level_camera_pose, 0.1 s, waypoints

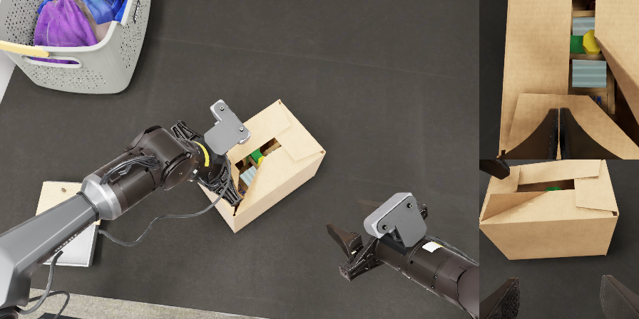R 171 648 153, -52 64 57, 80 13 59, 59. L -31 690 261, 29 91 30, 61 6 -79, 0. Camera 854, 0 93 36, 100 0 0
R543662288448564557580513559059 L492673315529591530561506421000

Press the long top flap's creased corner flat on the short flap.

L498663307527590534563510423000
